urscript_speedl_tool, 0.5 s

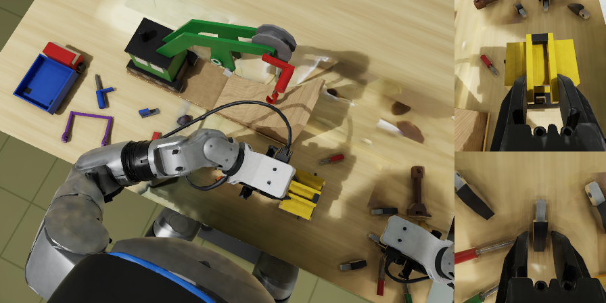R 307 698 -31, -33 93 18, 49 1 87, 23. L 107 620 70, 80 54 -28, -38 9 -92, 28. Camera 712, 0 98 21, 100 0 0

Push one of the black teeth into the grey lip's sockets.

speedl(in_tool([-0.001, 0.000, 0.001, 0.00, 0.01, 0.00]), a=5) # right
rq_move(246) # right
speedl(in_tool([0.000, 0.000, 0.000, 0.00, 0.00, 0.00]), a=5) # left
rq_move(203) # left
